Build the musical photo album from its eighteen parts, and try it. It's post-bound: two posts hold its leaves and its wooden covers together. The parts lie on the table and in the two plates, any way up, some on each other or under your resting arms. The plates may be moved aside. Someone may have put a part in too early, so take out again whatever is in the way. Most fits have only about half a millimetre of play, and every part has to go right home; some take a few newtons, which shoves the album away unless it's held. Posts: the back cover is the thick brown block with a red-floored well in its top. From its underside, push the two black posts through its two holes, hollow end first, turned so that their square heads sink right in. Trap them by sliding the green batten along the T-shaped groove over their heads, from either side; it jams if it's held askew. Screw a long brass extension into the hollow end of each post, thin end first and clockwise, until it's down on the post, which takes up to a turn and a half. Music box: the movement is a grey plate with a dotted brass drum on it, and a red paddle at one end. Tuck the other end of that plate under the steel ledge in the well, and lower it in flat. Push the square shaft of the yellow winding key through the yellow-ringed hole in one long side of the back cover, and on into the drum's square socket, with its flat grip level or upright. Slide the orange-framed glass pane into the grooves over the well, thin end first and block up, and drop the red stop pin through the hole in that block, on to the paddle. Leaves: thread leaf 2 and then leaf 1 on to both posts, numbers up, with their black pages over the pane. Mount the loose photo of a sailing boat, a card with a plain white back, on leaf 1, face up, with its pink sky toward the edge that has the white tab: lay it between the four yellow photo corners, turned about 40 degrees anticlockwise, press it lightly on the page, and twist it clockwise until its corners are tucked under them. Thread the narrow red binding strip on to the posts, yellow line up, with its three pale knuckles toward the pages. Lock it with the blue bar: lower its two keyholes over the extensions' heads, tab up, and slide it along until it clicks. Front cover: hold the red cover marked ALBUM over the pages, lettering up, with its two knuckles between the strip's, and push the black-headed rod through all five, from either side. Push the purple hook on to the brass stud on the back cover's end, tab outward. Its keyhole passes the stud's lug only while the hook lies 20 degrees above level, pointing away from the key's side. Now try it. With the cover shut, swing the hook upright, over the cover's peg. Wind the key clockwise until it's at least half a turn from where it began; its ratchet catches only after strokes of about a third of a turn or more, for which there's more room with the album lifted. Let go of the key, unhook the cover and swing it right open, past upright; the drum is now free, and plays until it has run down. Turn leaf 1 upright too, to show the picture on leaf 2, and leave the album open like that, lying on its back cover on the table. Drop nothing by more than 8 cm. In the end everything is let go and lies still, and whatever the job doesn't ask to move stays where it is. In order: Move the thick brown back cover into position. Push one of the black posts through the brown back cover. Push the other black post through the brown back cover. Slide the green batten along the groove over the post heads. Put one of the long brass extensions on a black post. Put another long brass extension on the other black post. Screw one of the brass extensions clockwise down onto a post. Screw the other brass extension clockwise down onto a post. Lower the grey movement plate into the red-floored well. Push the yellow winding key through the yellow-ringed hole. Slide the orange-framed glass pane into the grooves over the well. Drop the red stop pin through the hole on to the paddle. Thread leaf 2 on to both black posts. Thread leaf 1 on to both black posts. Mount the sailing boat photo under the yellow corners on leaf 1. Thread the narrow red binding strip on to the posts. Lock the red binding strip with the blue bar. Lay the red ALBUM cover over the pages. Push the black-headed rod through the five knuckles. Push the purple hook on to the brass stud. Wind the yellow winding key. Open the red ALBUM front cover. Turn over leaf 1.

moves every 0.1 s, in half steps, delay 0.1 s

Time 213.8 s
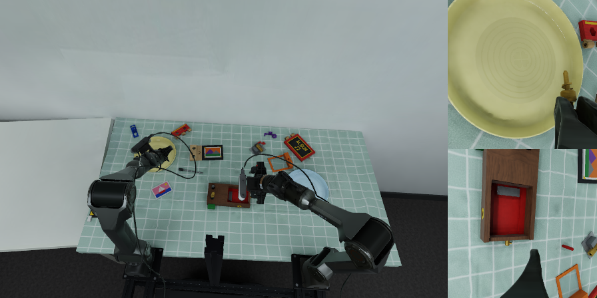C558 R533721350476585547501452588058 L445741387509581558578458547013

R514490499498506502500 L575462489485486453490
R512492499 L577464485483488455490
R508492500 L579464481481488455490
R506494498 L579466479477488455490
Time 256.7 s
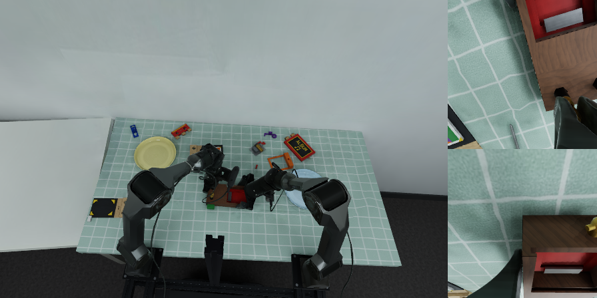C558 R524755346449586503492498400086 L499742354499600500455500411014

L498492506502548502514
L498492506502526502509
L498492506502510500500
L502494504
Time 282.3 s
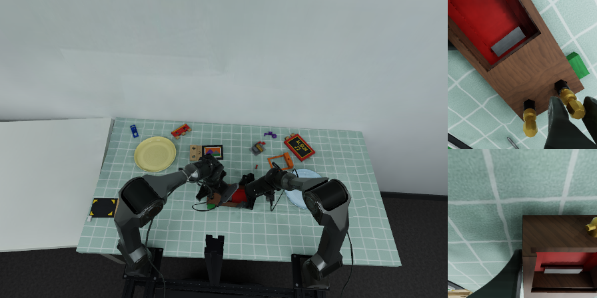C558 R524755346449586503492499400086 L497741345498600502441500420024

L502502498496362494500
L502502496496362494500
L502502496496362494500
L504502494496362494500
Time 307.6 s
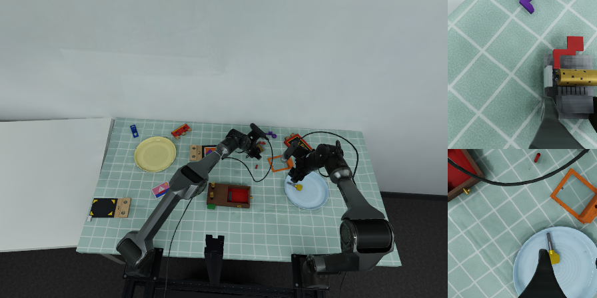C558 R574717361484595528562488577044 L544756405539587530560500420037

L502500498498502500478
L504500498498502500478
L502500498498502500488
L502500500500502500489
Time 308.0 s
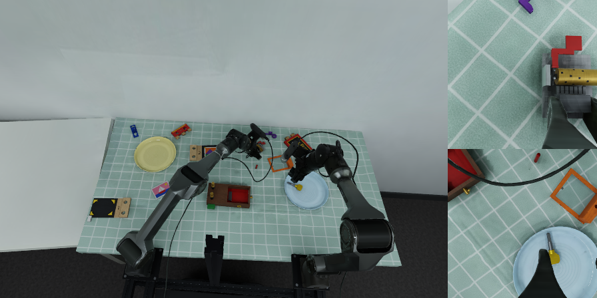C558 R574717361484595528562488577044 L544755405539587530560500420026

L502500500500502500489
L502500498500500500489
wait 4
L500480498500502500490
L498458496500504500490
L481450489500518504490
L469442484500530506490
L457442481502540506490
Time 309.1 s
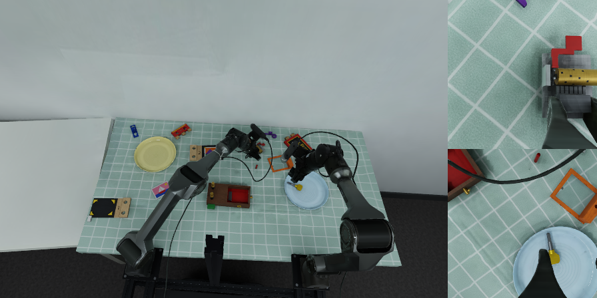C558 R574717361484595528562488577044 L543754402538589525555500417026

L447450479502542504490
L438462472504544504490
L438472466502546502490
L437478458502546498490
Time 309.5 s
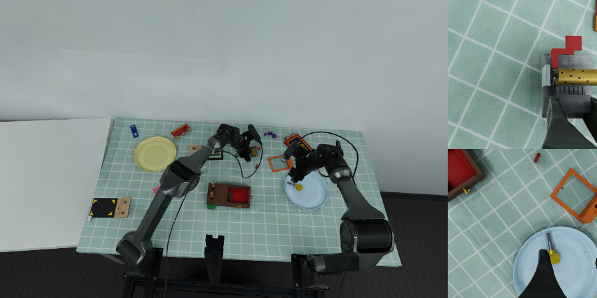C558 R574717361484595528562488577044 L534749396539591514534500406026

L439482454504544496490
L456482469504532494490
L460484468506528494490
L460486468505524492490
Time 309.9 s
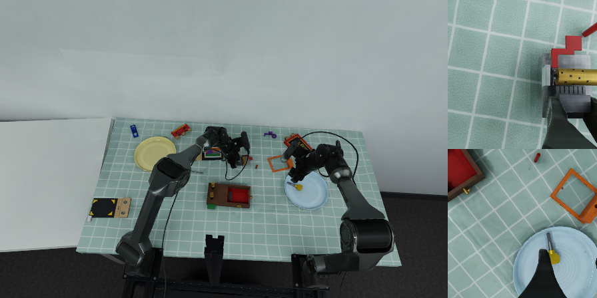C558 R574717361484595528562488577044 L524750387540591503510498401026

L460490468503524492490
L464494476503518492490
L473498484505514492490
L479498487506510494490
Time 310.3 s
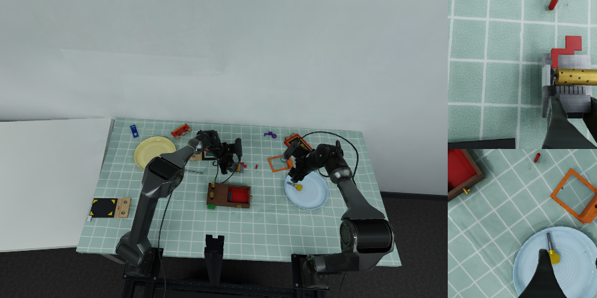C558 R574717361484595528562488577044 L518751379542591496497497400026

L490492499506506494490
L497494508504502494490
L499498512504500494490
L499502512504498496490
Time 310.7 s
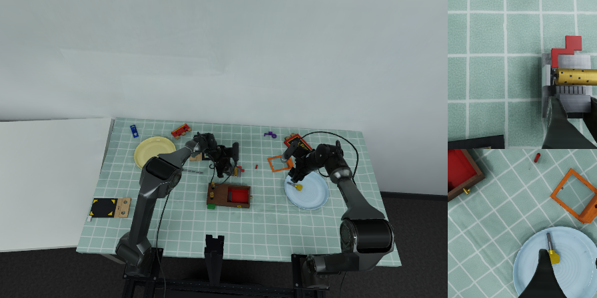C558 R574717361484595528562488577044 L516752377543590495492498400026

L499502512
L499504512
L501508510
L501510510
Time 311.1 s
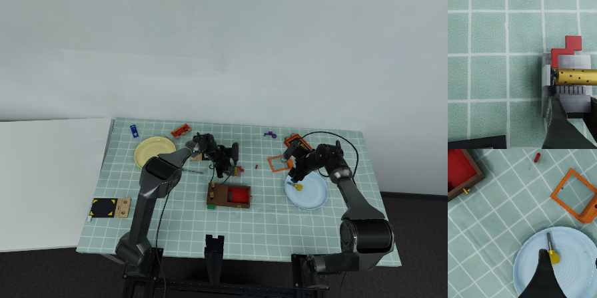C558 R574717361484595528562488577044 L516753377543590496492499400026

L501508510
L501504510
L501502510
L500502508
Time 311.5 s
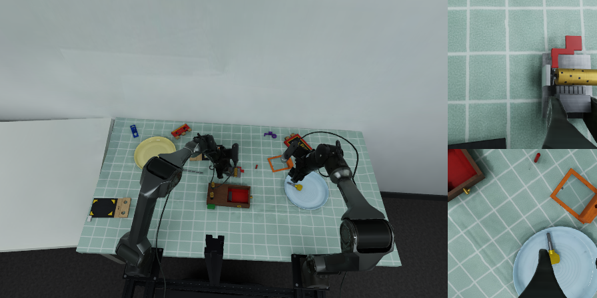C558 R574717361484595528562488577044 L516755377544590496492499400026

L499502508
L499502508
L499502508
L499502508
L499502508
L499502508
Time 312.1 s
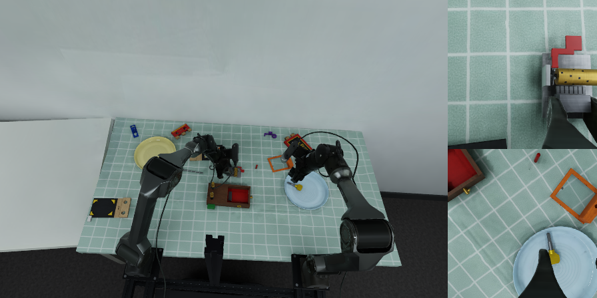C558 R574717361484595528562488577044 L516755377544590496492499400026

L499502508
L498500506
L498500506
L498500506
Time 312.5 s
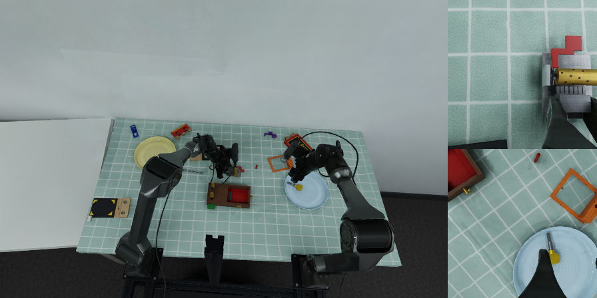C558 R574717361484595528562488577044 L516755377545589496492499400026

L498500506
L498500506
L498500506
L498500506
L498500504
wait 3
L498500502500500500514
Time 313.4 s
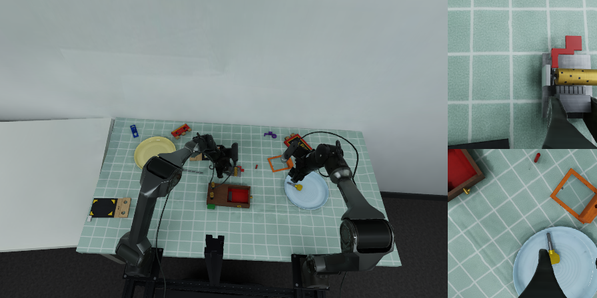C558 R574717361484595528562488577044 L516755378545589496493499400026

L500500502500500500510
L500500502500500500506
L502496500
L504494498
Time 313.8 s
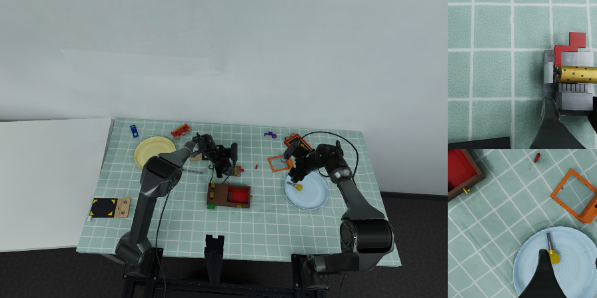C558 R574717361484595528562488577044 L515756378545589496493499400036

L504494498
L504494498
L504496498
L494476498
L482458497
L470436496
L461422490502500502500
L456420477504500506500
L454422467506500508500
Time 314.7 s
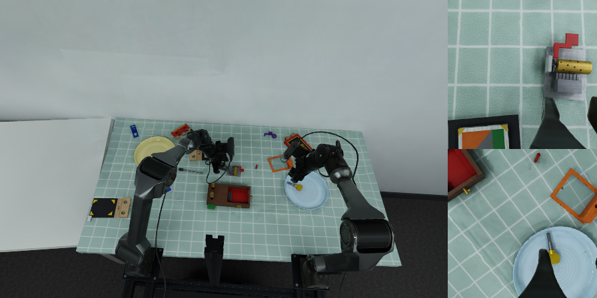C558 R574717361484595528562488577044 L511746380546589500495502400036

L454428465509500509500
L452430463509500509500
L447432461509498509500
L445432457509498509500
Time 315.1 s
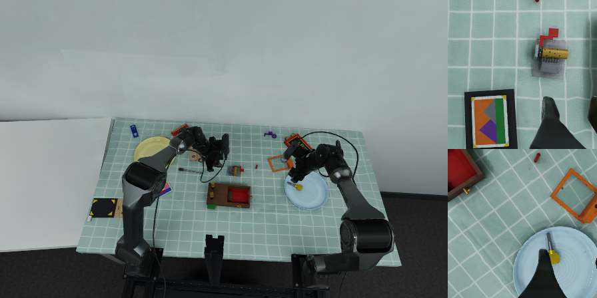C558 R574717361484595528562488577044 L505734377543590506496508400036

R485502513498494500500 L443434455511496511500
R470506526498488500500 L441436452511496511500
R464510532496486500500 L449448457509496509500
R452520537494480500500 L458462463506496508500
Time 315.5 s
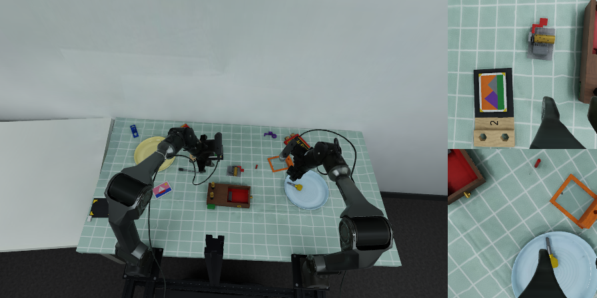C558 R571717364483595527559488580044 L495721371538591515499516401036

R440524542494476500500 L464474468504498508500
R431528546494474500500 L466478470502498508500
R446522533494482502500 L474484476
R444526530494482502495 L479488477500498504500
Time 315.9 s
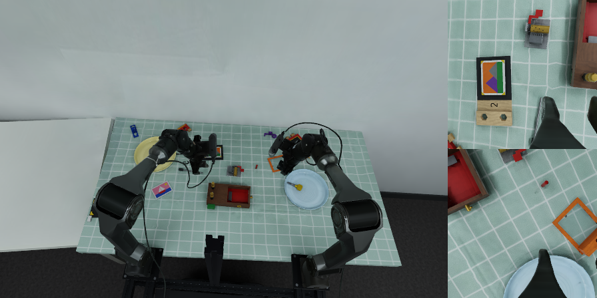C558 R562720370481595523549489586044 L491718368536592518500519402036

R434530528494480502495 L483490477
R422536533494476502500 L481490477500500504500
R439528524494482502500 L485492481
R439530518494484502500 L485494483500500504500
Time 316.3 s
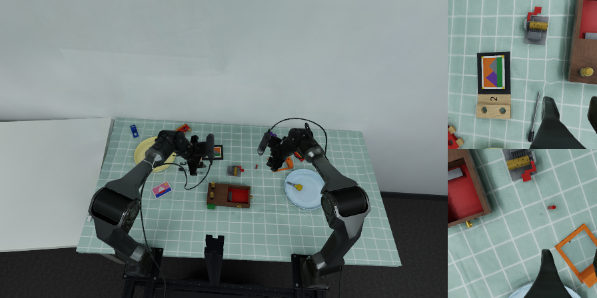C558 R553724375478596519539491592039 L489716366535592519501520402036

R431534516494482502500 L487496483
R421542521494478502500 L487496483500500504500
R437534514494482502500 L489498485
R438536508494484500500 L489498485
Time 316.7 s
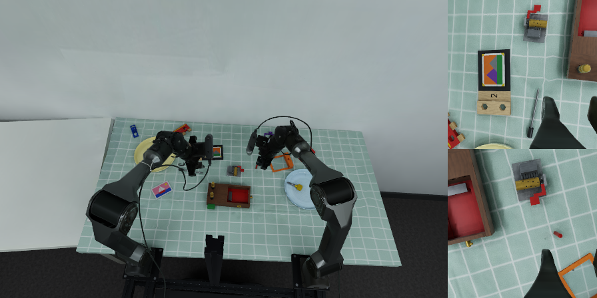C558 R542729378476596514529493595039 L488715365535592520501521402036

R432538506494482500500 L489498487
R424544507494480500500 L489496487
R442536504494484500500 L491498487
R450532499494486500500 L491498487500500504500
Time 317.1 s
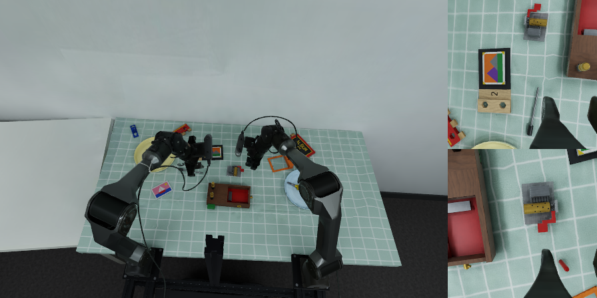C558 R531736380476597509519495598039 L488714365534592521501522402036

R454530499496488502500 L491500487
R456530499496488502500 L491500487
R466524496496492502500 L493500488
R470520498496494502500 L495500488
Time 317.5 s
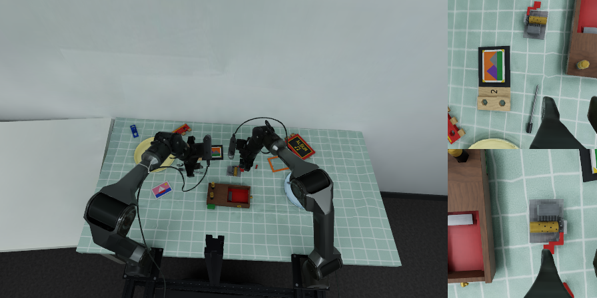C558 R526739380475597507513496599039 L487714365534592521502522402036

R474518498496494502500 L495500490
R474518498496494502500 L495498490
R478516495496494502500 L495498490
R480514495 L495500490
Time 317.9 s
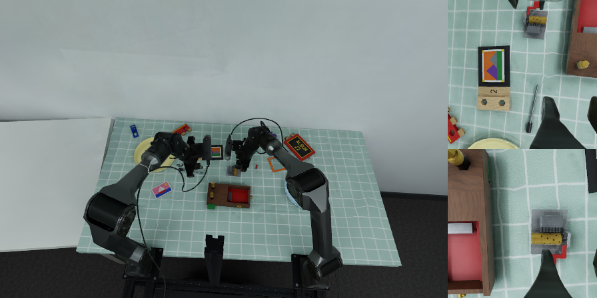C558 R522741380475597506510497599039 L487714365534592521502522402036

R480514495496496502500 L495500490
R482512495 L495498490
R484512495 L495498490
R486512495498496500500 L495500490
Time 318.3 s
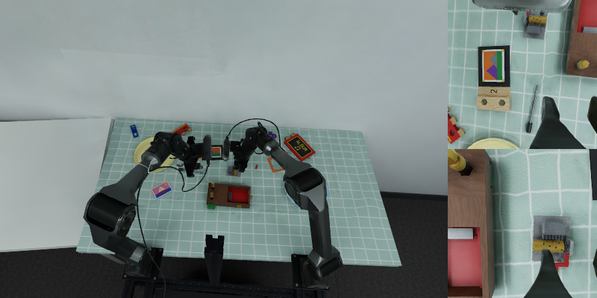C558 R520742380475597505509497600039 L487714365534592521502522402036

R486512497 L497500490
R488512497 L497500490
R492510497 L495500490
R494508498 L495498490
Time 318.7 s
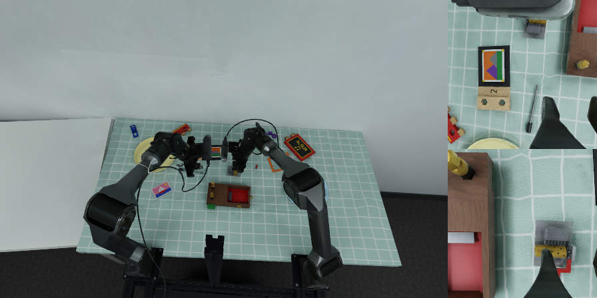C558 R519743379475597504507497600039 L487714365534592521502522402036

R496508498 L495500490
R496508498 L495500490
R496508498 L495500490
R496508498 L495498490
R496508498 L495500490
R496508498 L498500492
R496508498 L498500492
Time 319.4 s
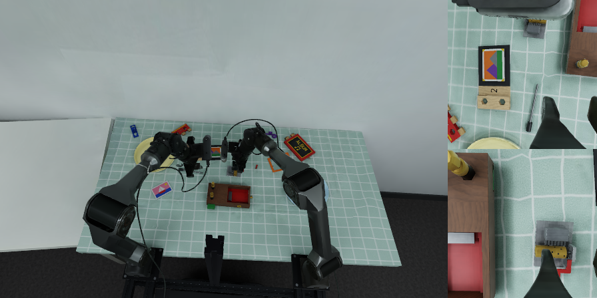C558 R519743379475597504507497600039 L487714364533592521502522402036

R496506498 L498500492
R496504498 L498500492
L498500492
L498500492
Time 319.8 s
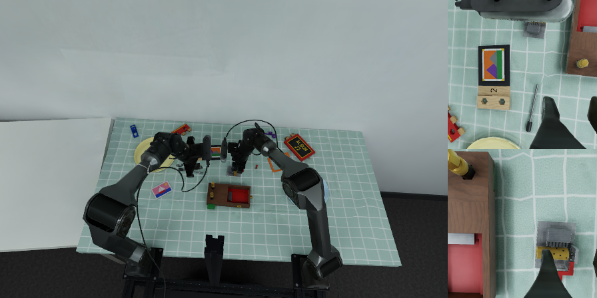C558 R518744379475597504507498600039 L486714364533592521502522402036

L500500494
L500500496
L500502496
L502500496
